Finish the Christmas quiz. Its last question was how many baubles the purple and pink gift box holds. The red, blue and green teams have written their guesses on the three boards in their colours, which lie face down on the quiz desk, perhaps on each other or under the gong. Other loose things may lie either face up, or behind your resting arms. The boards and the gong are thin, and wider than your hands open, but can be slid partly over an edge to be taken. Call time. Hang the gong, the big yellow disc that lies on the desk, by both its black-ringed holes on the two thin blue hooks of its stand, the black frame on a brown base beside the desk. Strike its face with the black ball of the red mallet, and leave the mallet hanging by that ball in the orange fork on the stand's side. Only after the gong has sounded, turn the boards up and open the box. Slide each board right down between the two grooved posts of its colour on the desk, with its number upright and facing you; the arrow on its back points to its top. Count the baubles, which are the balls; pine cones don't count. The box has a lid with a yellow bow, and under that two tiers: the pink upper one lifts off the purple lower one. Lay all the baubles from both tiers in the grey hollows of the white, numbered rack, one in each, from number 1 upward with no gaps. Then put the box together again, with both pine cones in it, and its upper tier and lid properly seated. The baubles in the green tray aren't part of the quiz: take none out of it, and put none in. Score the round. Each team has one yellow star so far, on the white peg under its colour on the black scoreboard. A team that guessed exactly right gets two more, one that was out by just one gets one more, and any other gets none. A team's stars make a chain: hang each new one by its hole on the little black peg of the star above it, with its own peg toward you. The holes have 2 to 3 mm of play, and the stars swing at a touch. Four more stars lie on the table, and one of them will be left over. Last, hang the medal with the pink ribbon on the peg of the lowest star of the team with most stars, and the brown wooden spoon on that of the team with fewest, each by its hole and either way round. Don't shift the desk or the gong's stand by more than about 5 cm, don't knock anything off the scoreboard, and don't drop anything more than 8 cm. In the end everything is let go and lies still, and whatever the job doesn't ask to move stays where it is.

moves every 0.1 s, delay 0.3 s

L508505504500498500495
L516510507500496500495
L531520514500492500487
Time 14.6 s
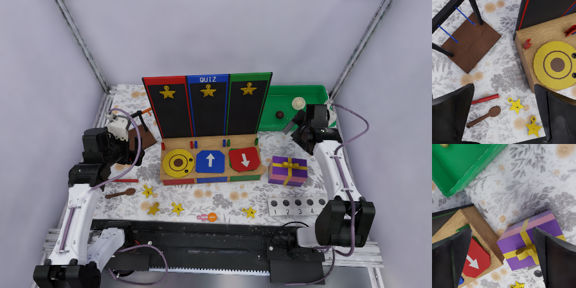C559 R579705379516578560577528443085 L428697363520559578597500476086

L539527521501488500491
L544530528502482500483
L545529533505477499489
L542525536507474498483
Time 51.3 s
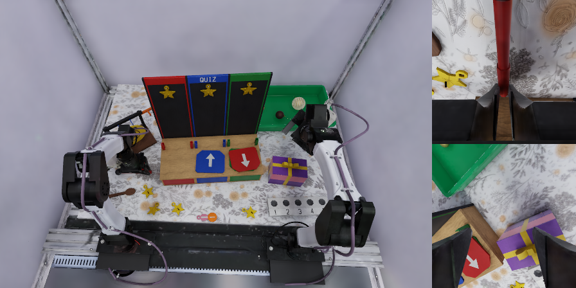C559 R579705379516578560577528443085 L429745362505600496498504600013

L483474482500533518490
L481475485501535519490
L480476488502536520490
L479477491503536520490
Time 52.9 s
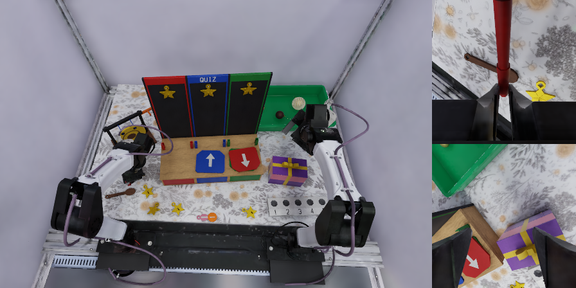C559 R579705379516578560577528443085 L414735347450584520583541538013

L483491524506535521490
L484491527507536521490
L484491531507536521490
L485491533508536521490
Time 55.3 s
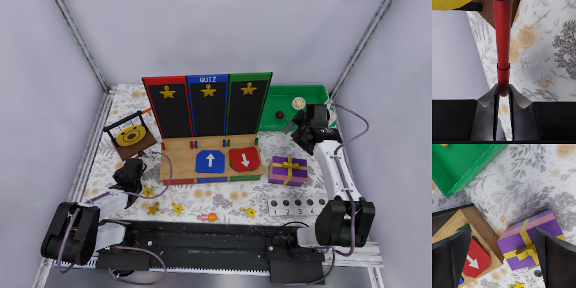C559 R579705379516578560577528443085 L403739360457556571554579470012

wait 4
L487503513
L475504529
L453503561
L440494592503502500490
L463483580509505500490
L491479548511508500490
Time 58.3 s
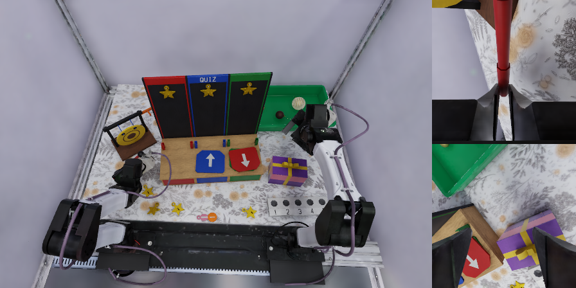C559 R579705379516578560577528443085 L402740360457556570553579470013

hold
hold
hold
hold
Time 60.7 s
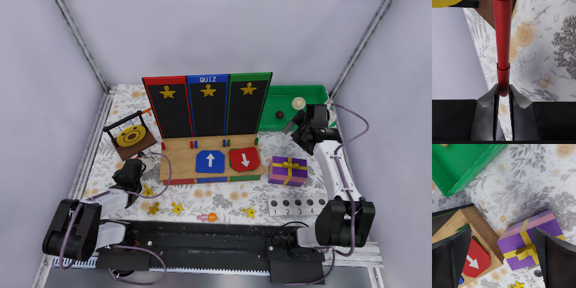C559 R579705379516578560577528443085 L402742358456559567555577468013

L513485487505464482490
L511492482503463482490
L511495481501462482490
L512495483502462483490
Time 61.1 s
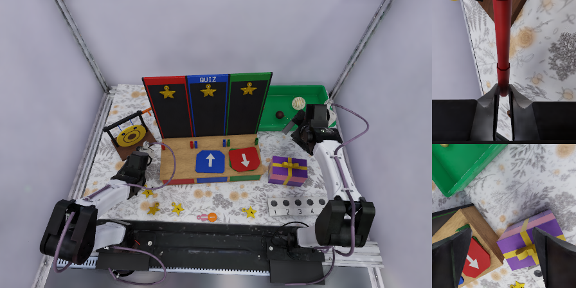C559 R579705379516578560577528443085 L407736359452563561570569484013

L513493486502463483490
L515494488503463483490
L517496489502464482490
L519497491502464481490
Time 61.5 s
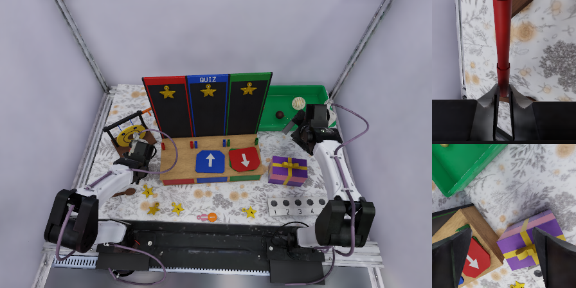C559 R579705379516578560577528443085 L410734357447572545583555510013

L519498492502464480490
L518499493502464480490
L519499495502464480490
L520500497501465480490
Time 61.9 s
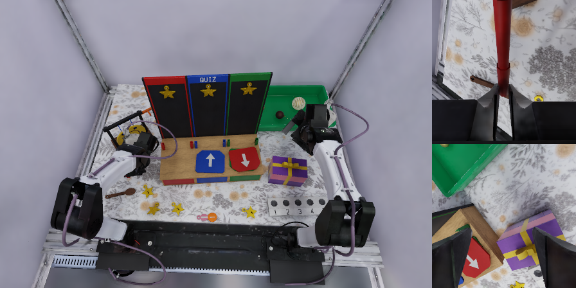C559 R579705379516578560577528443085 L415733356447580530583541537013

L522501499501465479490
L522501502501465479490
L522502503501465479490
L523502505501465480490
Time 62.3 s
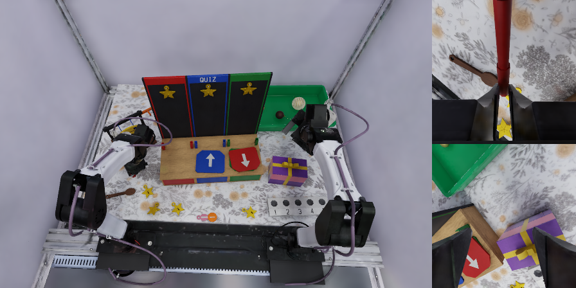C559 R579705379516578560577528443085 L419733356456588517573525564013

L524502507501465480490
L524503509501465479490
L524503511501465479490
L524504513501465479490
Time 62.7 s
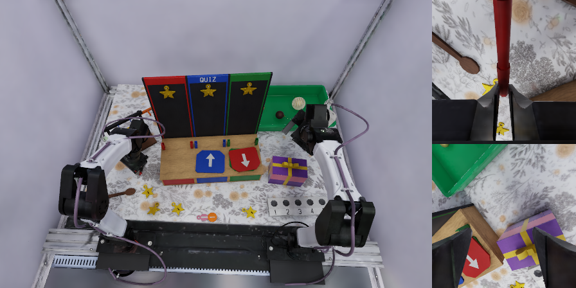C559 R579705379516578560577528443085 L424735358471596506549509586013

L524504517501465479490
L524506522502466479490
L523507526502466480490
L520513523502472483490
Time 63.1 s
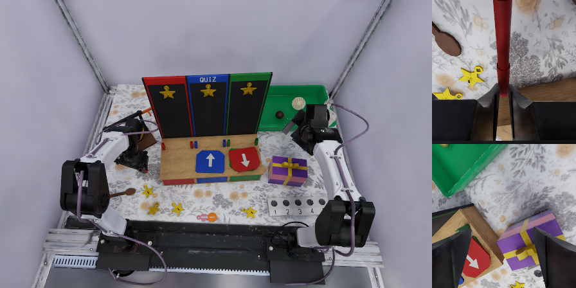C559 R579705379516578560577528443085 L429737361488599500521502598013

L517518519502478486490
L513521512501485490490
L509524504499491494490
L506523501498494496490
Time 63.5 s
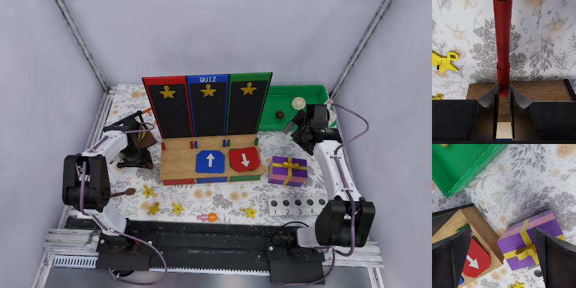C559 R579705379516578560577528443085 L434740366502600501497499600013

L505521500498496497490
L504514499498497497490
L504509498498498498490
L504504497498498498490
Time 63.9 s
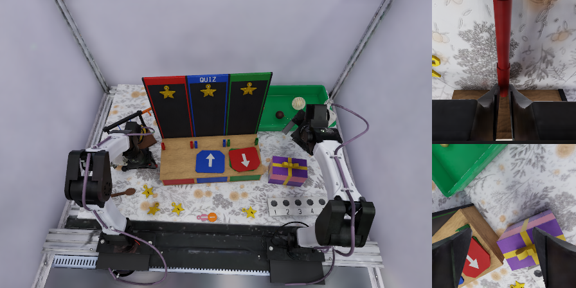C559 R579705379516578560577528443085 L435747368507600503489498599012

L503503496497498498490
L503503495497498498490
L503503495497498498490
L503503495497499498490
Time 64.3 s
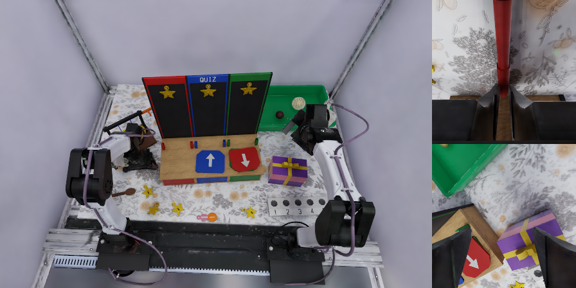C559 R579705379516578560577528443085 L435749369507600503488497599013

L503503495497499498490
L503503495497499498490
L503503495
L503502495
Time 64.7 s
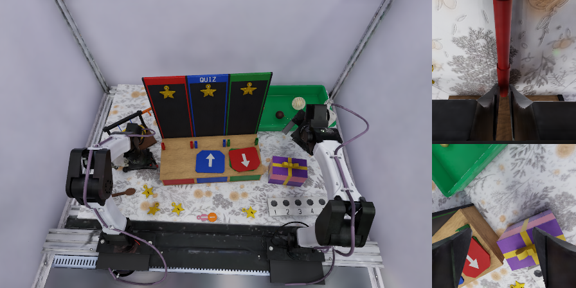C559 R579705379516578560577528443085 L435749369507600504487497599013

L503502496
L502502496
L501502496
L501502496
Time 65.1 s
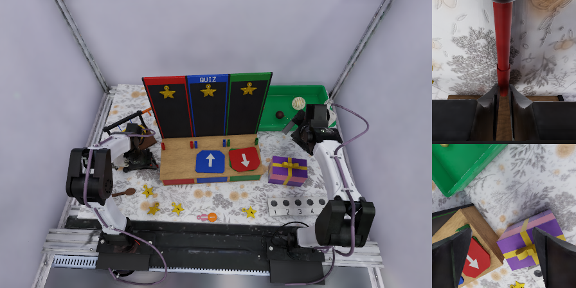C559 R579705379516578560577528443085 L436749369508600503486498599013

L501502496
L501502496
L500502496
L499502496
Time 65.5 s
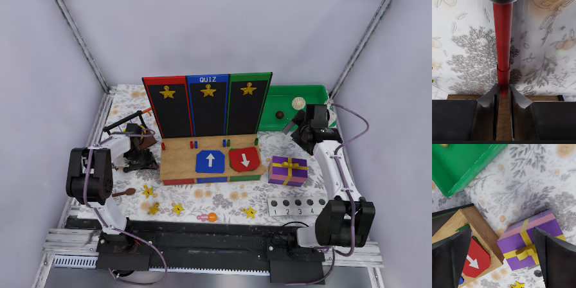C559 R579705379516578560577528443085 L436749369509600503485498599013

L499502496
L499502496
L499502496
L499502496499501501533
L499502496499501501533
L498501497499501501529
L496501498499501503500
L495501498500501504500
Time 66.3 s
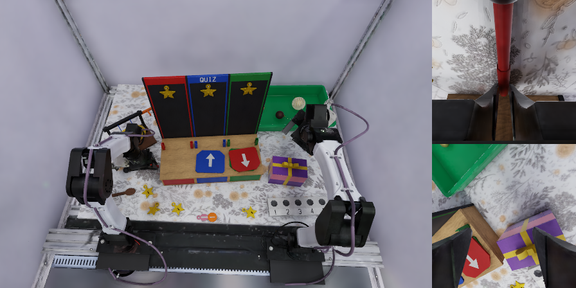C559 R579705379516578560577528443085 L437749369511599503485499599028

L495501498500501504500
L495501498500501503500
L495501498500501503500
L495501498500501503500
L495501498500501503500
L496501498500501503500
L496501498500501503500
L496501499500501503500
L496501499500501503500
L496501499500501503500
L496501498500501503500
L496501499500501503500
L496501499500501503500
L496501499500501503500
L496501498500501503500
L495491498500501503500
L495482498500501503500
L487478497500501501500
L482476499501500498500
L472477503505500493500
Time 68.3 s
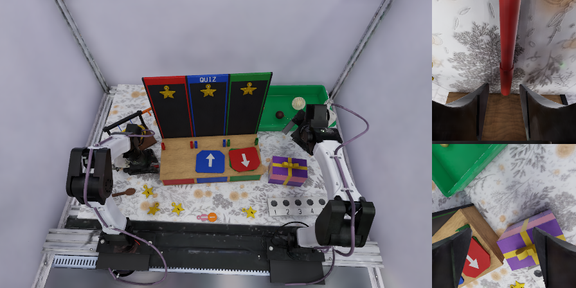C559 R579705379516578560577528443085 L437749368511599502485500599044

L462477508508499489500
L457478511511500486500
L458478511512502483500
L464479513513504483500
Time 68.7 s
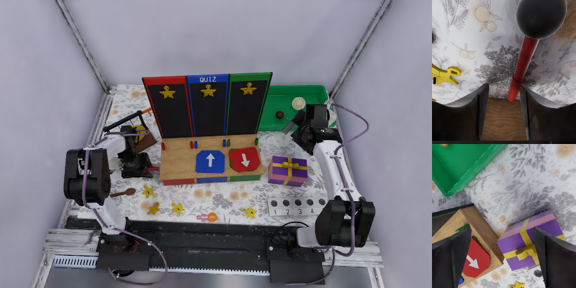C559 R579705379516578560577528443085 L429749363509599494485508599044

L468480516514505484500
L476482518513505486500
L483482519513504488500
L491482521513503491500
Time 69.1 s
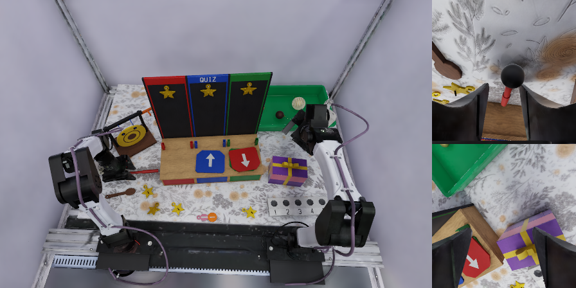C559 R579705379516578560577528443085 L413748359519598494482509598044

L497483523512502493500
L500483524512501495500
L500484525512499495500
L499484525512499496500
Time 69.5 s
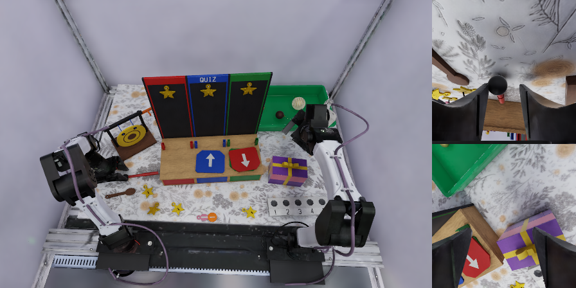C559 R579705379516578560577528443085 L407747358526596494486510599044

L499484525512498496500
L499486523511498497500
L499489517508498497500
L500493511506499498500
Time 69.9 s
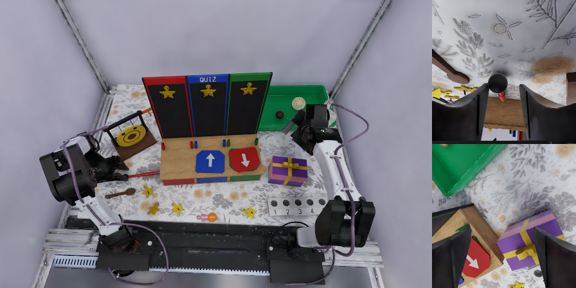C559 R579705379516578560577528443085 L408746360528596497487507599044

L499495507504499499500
L500498504
L499499502
hold
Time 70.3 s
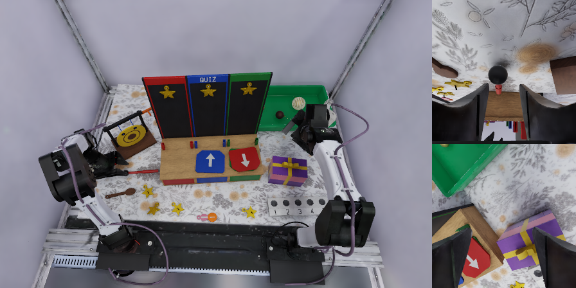C559 R579705379516578560577528443085 L408744363531595502486502599044

hold
hold
hold
hold
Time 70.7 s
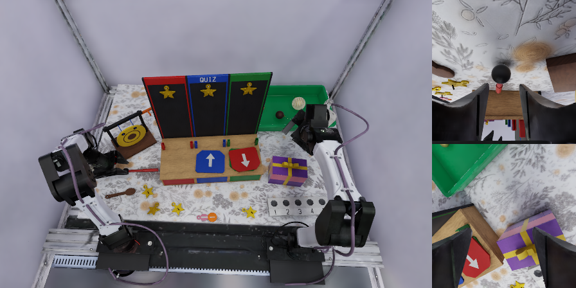C559 R579705379516578560577528443085 L408744364531595504486501599044

hold
hold
hold
hold
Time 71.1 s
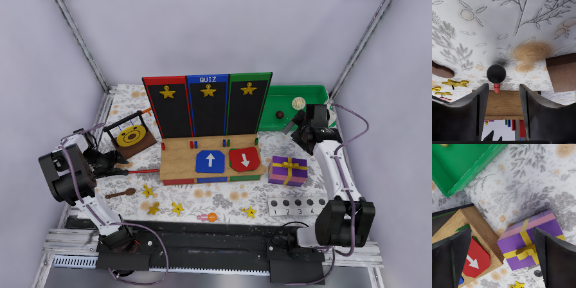C559 R579705379516578560577528443085 L408744364531595504486501599044

hold
hold
hold
hold
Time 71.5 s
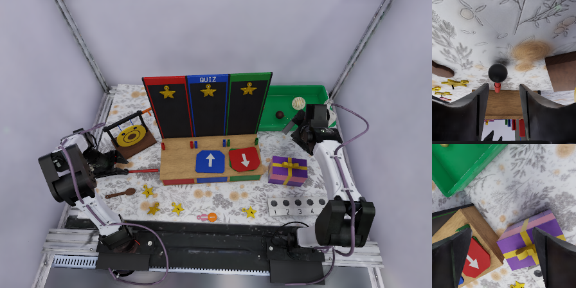C559 R579705379516578560577528443085 L408743365531595504486500599044

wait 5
L497505496500504500500
L494510494500508500500
L494515494500508500500
L496520495499507500500
L499519497498505499500
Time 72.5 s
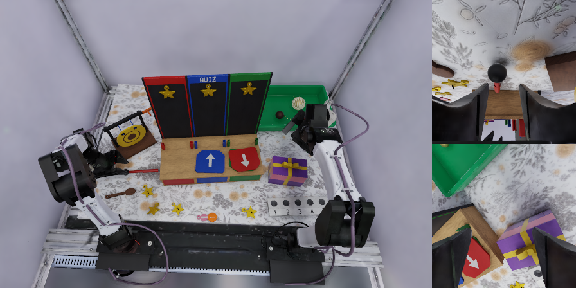C559 R579705379516578560577528443085 L407743364531595504487500599044

L501517497498504499500
L502513496498503499500
L502511496498502499500
L503511495497502499500
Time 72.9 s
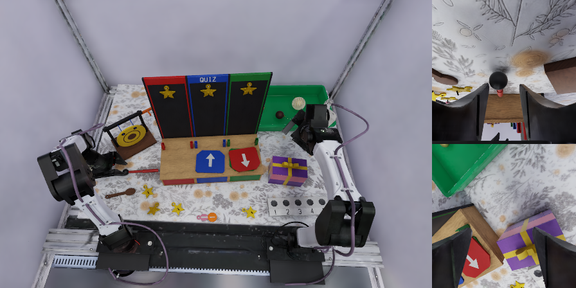C559 R579705379516578560577528443085 L406745364530595504491498600044

L503510495497502498500
L504510495497501498500
L503507496
L503503497
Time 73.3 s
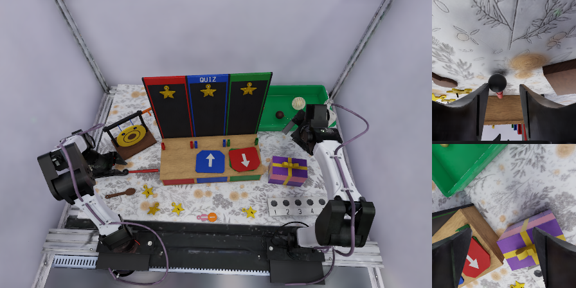C559 R579705379516578560577528443085 L405746364530595504492498600044

hold
hold
hold
L500499501500500500460
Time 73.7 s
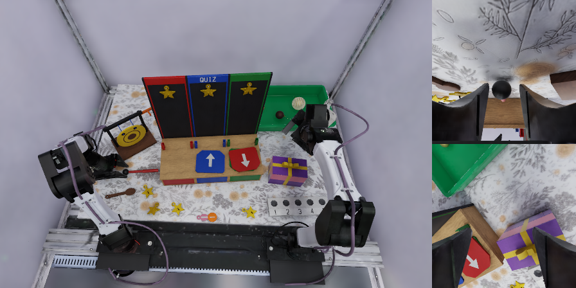C559 R579705379516578560577528443085 L406748363531595502493501600044

L500499500500500500460
L500499500500500500469
L500499500500500500475
L500499500500500500475
L500500500500500500475
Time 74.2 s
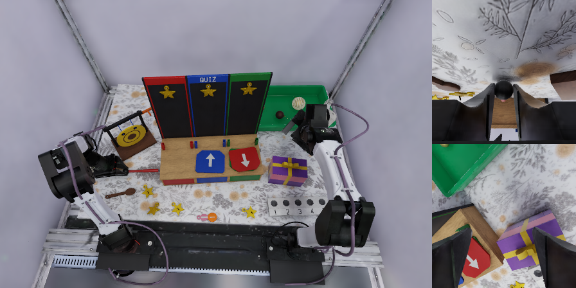C559 R579705379516578560577528443085 L406748363531595502493500600026

L500490500
L500480500
L502466500500502501490
L502453502501504503490
L506440504503510508490
L513434503503516511490
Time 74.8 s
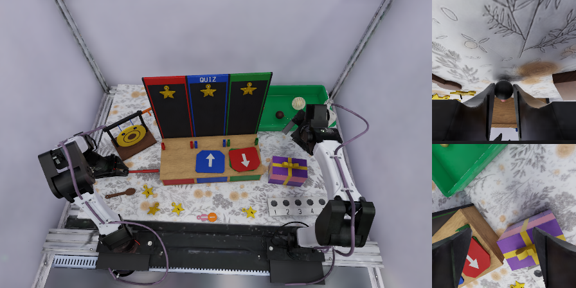C559 R579705379516578560577528443085 L406748362532595500493502600026

L518437499501519512490
L518443495499519512490
L512456491498514510490
L508465490497511508490
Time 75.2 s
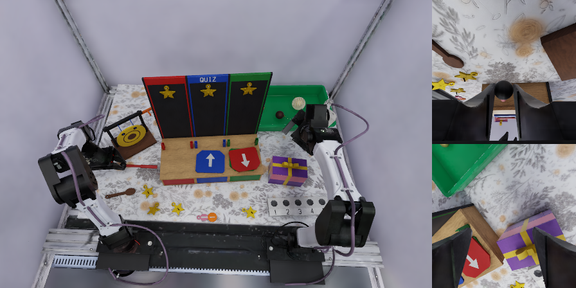C559 R579705379516578560577528443085 L409731365524597501505498600026

L503476491498506506490
L500483494500504504490
L499488497501502503490
L499489499502501502490
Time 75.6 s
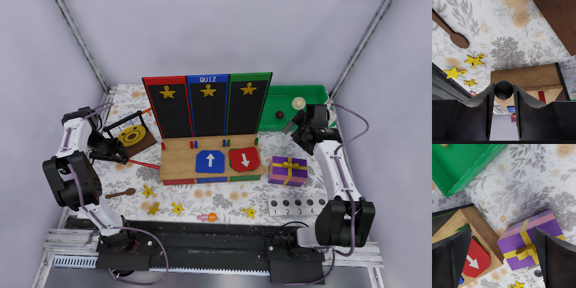C559 R579705379516578560577528443085 L413722364516599496518501598026

L499489500503501502490
L499489501503501502490
L499489501503501502490
L499492502
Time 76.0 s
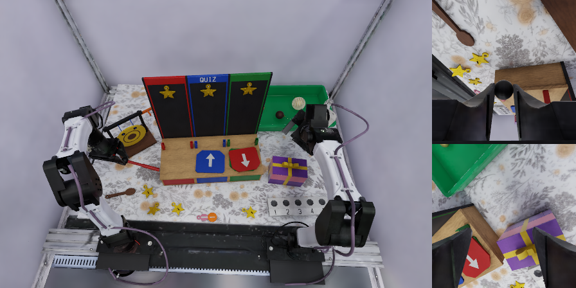C559 R579705379516578560577528443085 L413721363516599494519503598026

L500496501
hold
hold
hold
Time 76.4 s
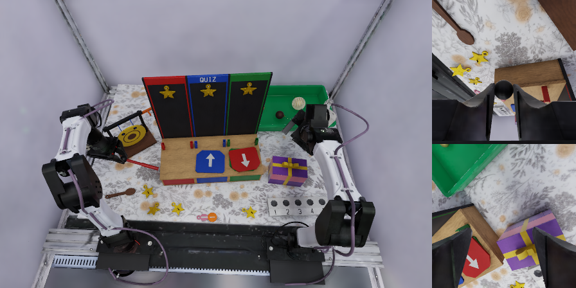C559 R579705379516578560577528443085 L413718363514599497520500598026

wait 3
L502496502504505501490
L503492504508510502490
L505485507514518503490
L506480510519524504490
L507478512522528505490
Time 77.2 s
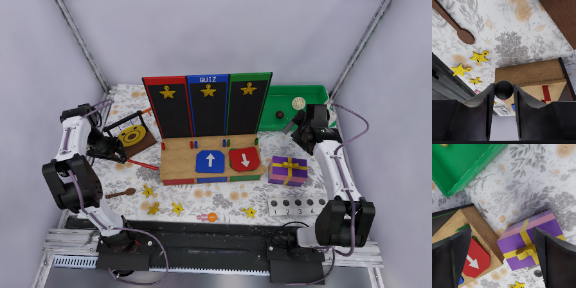C559 R579705379516578560577528443085 L413718363514599497522500598026

L508480514523529505490
L508482515524530504490
L508485516524531504490
L510487516524531503490
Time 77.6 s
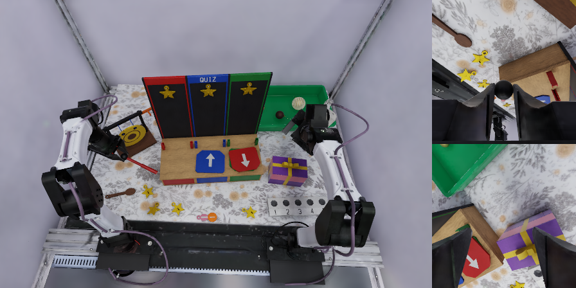C559 R579705379516578560577528443085 L415711364510599511546486588026

L512489516523532503490
L513489517524532503490
L513489518524533503490
L513490518525533503490
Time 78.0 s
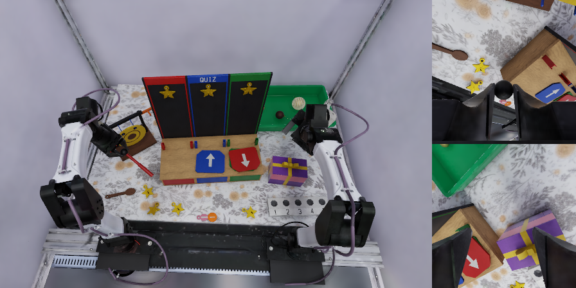C559 R579705379516578560577528443085 L417706366510596527566473570026

L513489519526533503490
L514490519526534502490
L514490520527534502490
L514490521527534502490
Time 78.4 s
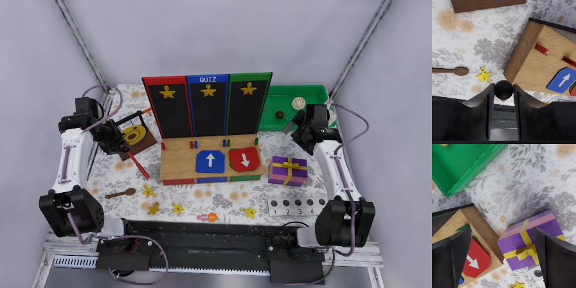C559 R579705379516578560577528443085 L420703368517590540584466542026

L515491520528534503490
L514490520528534503490
L515490520529535503490
L515489520529535502490
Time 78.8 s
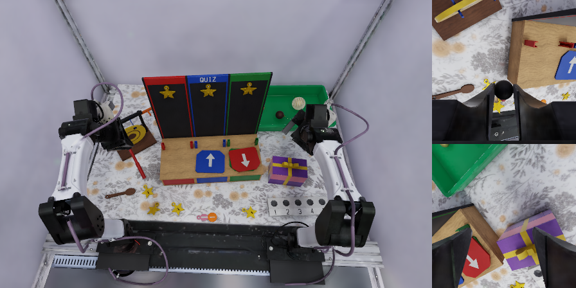C559 R579705379516578560577528443085 L423701371529581551593463505026

L515491519529535502490
L514492518529534502490
L514493517529534502490
L514494517529534502490
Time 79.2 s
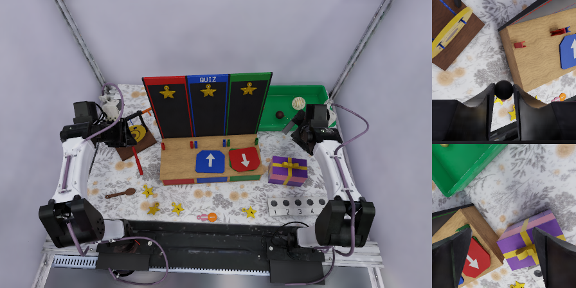C559 R579705379516578560577528443085 L427699373542572555591468473026

L514496517529535501490
L513500518527534500490
L513505518524532500490
L513507528520528497490
